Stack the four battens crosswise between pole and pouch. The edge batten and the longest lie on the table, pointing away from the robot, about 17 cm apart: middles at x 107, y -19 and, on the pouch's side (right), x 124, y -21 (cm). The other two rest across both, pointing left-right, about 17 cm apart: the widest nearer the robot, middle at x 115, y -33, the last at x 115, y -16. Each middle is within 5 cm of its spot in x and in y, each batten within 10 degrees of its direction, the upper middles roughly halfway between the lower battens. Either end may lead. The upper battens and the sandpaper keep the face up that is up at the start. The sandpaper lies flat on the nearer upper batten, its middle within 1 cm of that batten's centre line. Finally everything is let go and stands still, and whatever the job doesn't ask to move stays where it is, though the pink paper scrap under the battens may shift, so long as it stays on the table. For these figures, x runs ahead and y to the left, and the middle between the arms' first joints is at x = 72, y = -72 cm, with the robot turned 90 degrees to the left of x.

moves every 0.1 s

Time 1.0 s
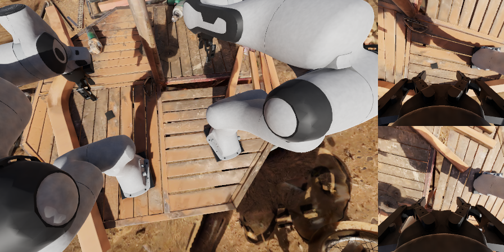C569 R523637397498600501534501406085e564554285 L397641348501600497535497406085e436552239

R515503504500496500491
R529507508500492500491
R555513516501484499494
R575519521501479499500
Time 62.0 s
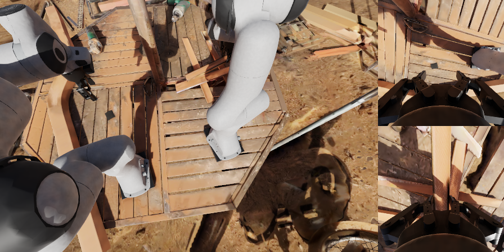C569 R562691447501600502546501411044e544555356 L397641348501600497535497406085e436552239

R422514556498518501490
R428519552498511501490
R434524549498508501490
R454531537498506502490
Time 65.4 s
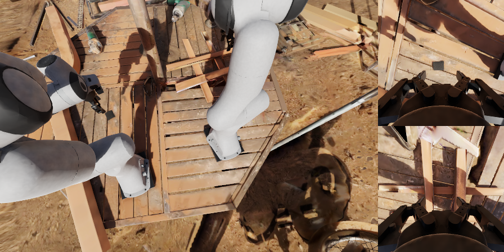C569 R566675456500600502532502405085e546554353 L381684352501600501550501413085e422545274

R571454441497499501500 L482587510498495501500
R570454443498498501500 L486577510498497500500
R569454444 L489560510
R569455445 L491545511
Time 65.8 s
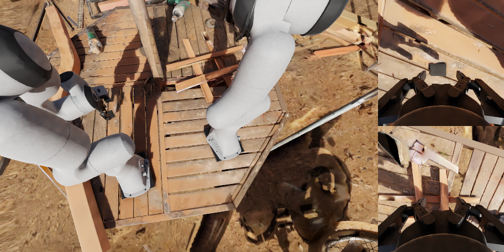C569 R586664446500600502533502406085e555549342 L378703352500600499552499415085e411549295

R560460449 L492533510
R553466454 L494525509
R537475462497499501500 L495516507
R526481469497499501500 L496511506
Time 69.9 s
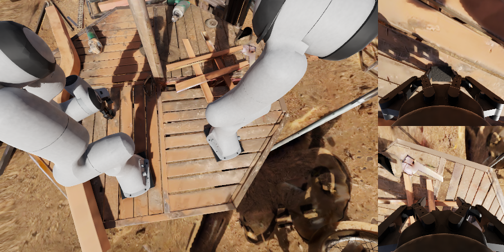C569 R608650429499600500534501406085e563547326 L377710354500600500553500415054e407553303

L500461499
L501470498
L502482497
L502492496
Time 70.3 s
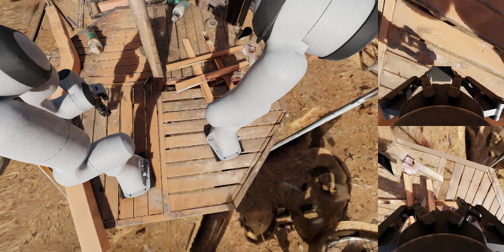C569 R608650429499600500534501406085e563547326 L376702355500600502553501415054e411549295

L502498496
L501500497
L501500498
hold
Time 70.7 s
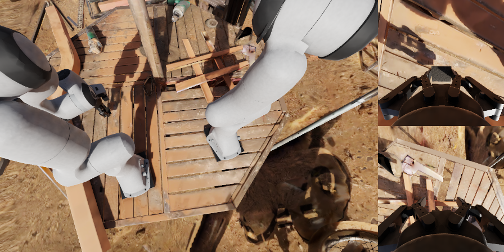C569 R609650429499600500534500406085e563547326 L377702354501600500552500415054e411548295

hold
hold
L499499502
L499499502
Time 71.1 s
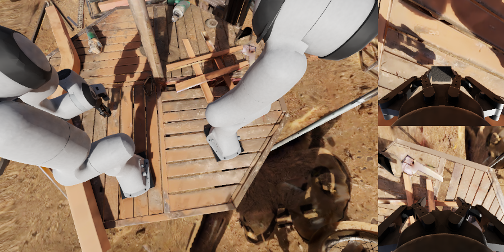C569 R609650429499600500534500406085e563547326 L377701353500600500553500415054e412548294

L499500501
L499500501
hold
L512491505
L524481508
L548469515
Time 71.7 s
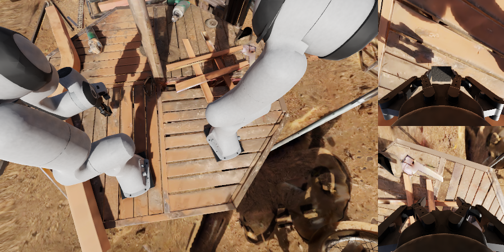C569 R609650429499600500534500406085e563547326 L380699355501600499553499415054e413548292

L567460520
L582461523501502501490
L590465521501504501490
L592477519501505501490
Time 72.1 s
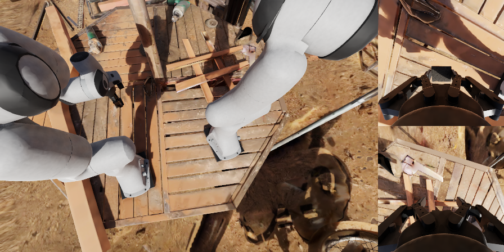C569 R609650429499600500534500406085e563547326 L400689363500600499551499414054e421545284

L592487518501505500490
L592496520500505499490
L592501523500505499490
L592503528499505498490
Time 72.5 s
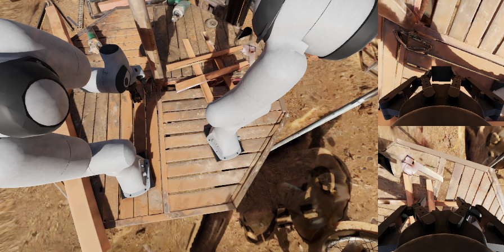C569 R609650429499600500534500406085e563547326 L431684369497600501545502411054e428545282

L593506532499505498490
L592509537498505498490
L592512540497505498490
L591514544497504498490
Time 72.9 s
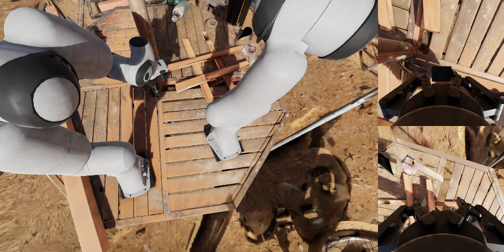C569 R609650429499600500534500406085e563547326 L458683378497600502539503408054e431547291

L592515547497502498490
L591516550497501498490
L592517552497500498490
L591517555497500497490
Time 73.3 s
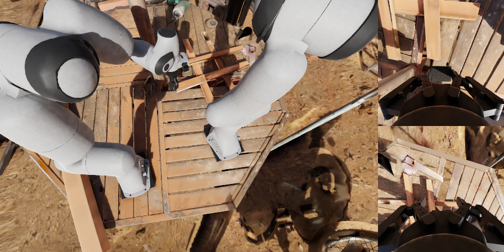C569 R609650429499600500534500406085e563547326 L484683390497600502538503407054e435553306

L591518558497500497490
L590519560497499498490
L589519562497499498490
L589522562497499498490
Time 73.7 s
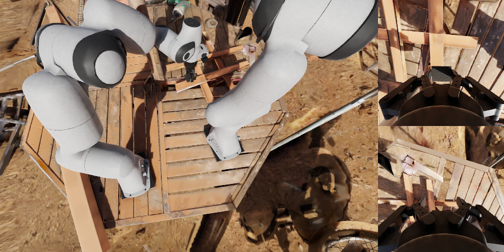C569 R609650429499600500534500406085e563547326 L508684404497600501538502407054e443565322

L589525562497500498490
L575537554
L563549546
L542552533
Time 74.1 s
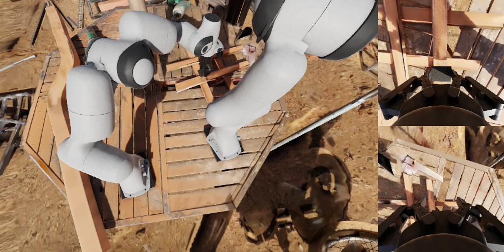C569 R609650429499600500534500406085e563547326 L528690416497600500537502407054e455582333

L526550523
L514540516
L509529511
L508517509
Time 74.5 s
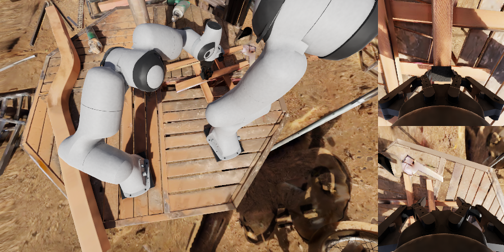C569 R609650429499600500534500406085e563547326 L531700419497600499538500408054e459592337

L509510507
L509507505
L509506504
L508507503
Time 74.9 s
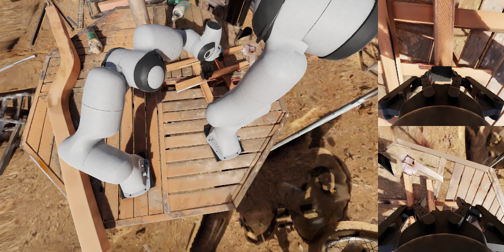C569 R609650429499600500534501406085e563547326 L531701421497600499538500408054e459594338

L508508502
L507508502
L506507502
L504504502
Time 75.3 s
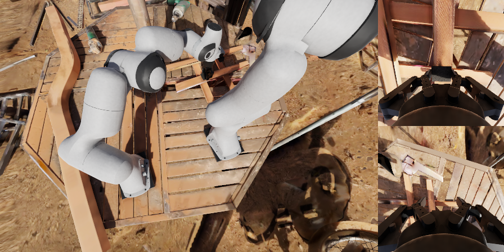C569 R609650429499600500534501406085e563547326 L532703421497600499538500408054e460595338

L503501501
L502498501
L502497500
L501498499
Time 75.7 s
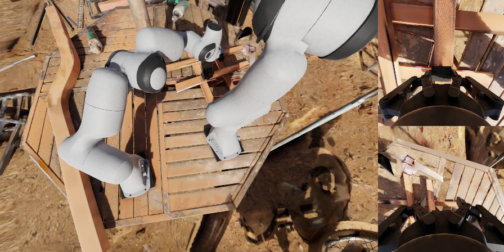C569 R609650429499600500534500406085e563547326 L533703422498600499538500408054e460596339

hold
hold
hold
L499500498
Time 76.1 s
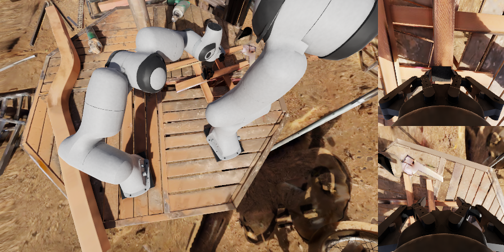C569 R609650429499600500534500406085e563547326 L533703422498600499538500407054e460596339

L499500498
L499500498
L499500498
L499500498
L499500498
L499500498
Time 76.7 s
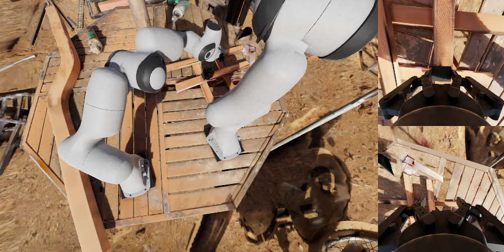C569 R609650429499600500534500406085e563547326 L533703421499600499538499407054e460596339

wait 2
L499498499
L499498500
L500500499
L501503499
L501503499
L501503499
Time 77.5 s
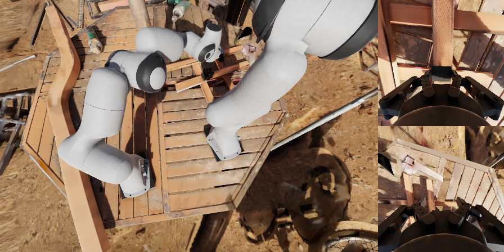C569 R609650429499600500534500406085e563547326 L533704421499600499538499407054e460596339

L501502500501500500524
L501502500501500500524
L501502500500499501524
L500501500500499501518
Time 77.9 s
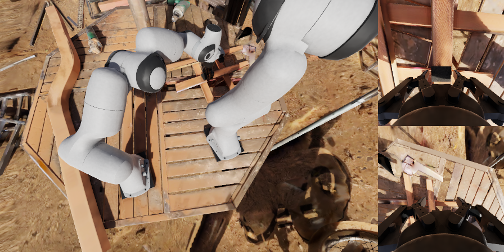C569 R609650429499600500534500406085e563547326 L533704421499600499537499407073e460596339

L500485500500499501509
L499470499
L495443497
L490421493
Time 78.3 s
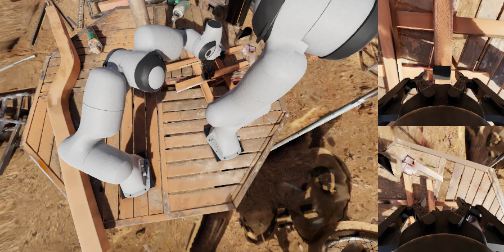C569 R609650429499600500534500406085e563547326 L534697422500600500538500408078e459592337

L482407490
L475402487
L471413486
L470426485
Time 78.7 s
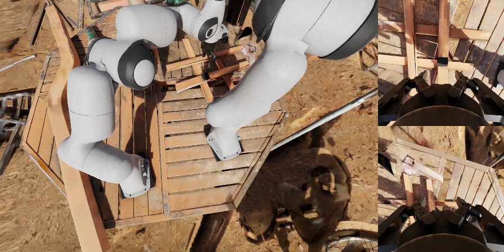C569 R609650429499600500534500406085e563547326 L530669421500600501539501408078e455579331

L475448486
L480465487498501502500
L487483489498501501500
L492494490497501501500
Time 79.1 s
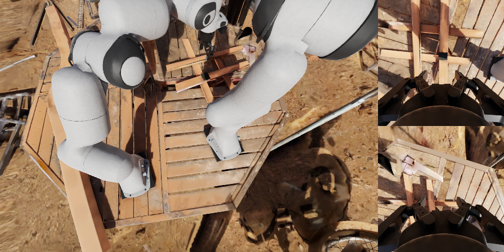C569 R609650429499600500534500406085e563547326 L526657419500600502539502408078e451572327

L494499492497501501500
L495500494497501501500
L495499495
L496498496
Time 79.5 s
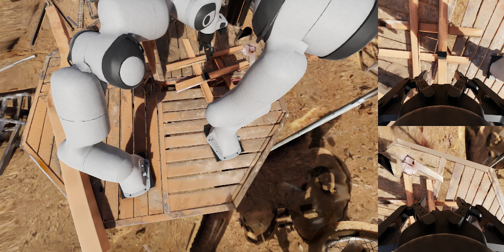C569 R609650429499600500534500406085e563547326 L525658418499600500539500408078e451572327

L496497497
L497497498
L499497499
L500498500
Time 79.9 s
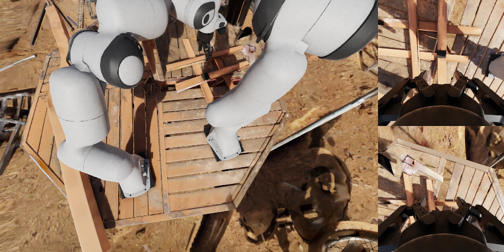C569 R609650429499600500534500406085e563547326 L524657418499600499538499408078e450571327

hold
hold
hold
hold
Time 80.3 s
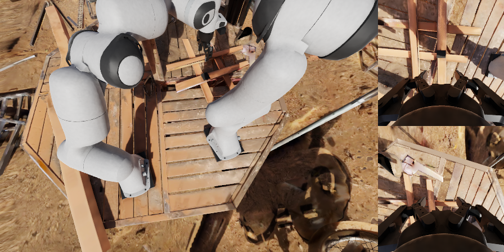C569 R609650429499600500534500406085e563547326 L524657417499600499538499408078e450571326

hold
hold
hold
hold
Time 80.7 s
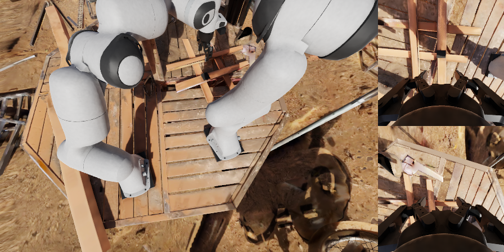C569 R609650429499600500534500406085e563547326 L524657417499600499538499408078e450571326

hold
hold
hold
hold
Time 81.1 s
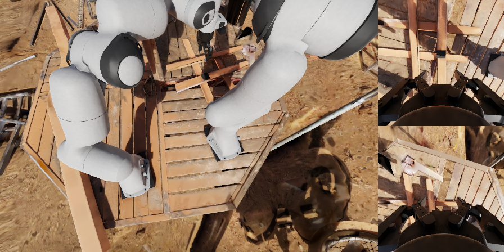C569 R609650429499600500534500406085e563547326 L524657417499600499538499408078e450571326

done
